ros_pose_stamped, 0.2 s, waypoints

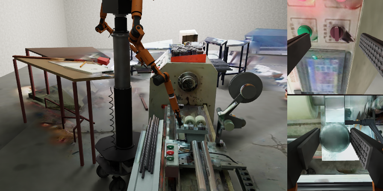R 14 -747 254, 25 -21 -95, -64 -77 0, 45. L 485 283 360, 55 -44 -71, -58 41 -71, 71. Base. Camera -1006 -1878 988, 51 79 -34, 84 -54 0
right_pose: {position: {x: 0.0142, y: -0.7466, z: 0.2543}, orientation: {x: 0.928, y: -0.334, z: 0.155, w: 0.055}}
right_gripper: {position: 0.0448}
left_pose: {position: {x: 0.4846, y: 0.2827, z: 0.3598}, orientation: {x: -0.420, y: 0.823, z: -0.348, w: 0.158}}
left_gripper: {position: 0.0710}
base: {forward: 0.0000, left: 0.0000, turn_left: 0.000}

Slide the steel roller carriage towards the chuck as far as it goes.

right_gripper: {position: 0.0465}
left_pose: {position: {x: 0.4826, y: 0.2852, z: 0.3631}, orientation: {x: -0.420, y: 0.823, z: -0.348, w: 0.158}}
left_gripper: {position: 0.0726}
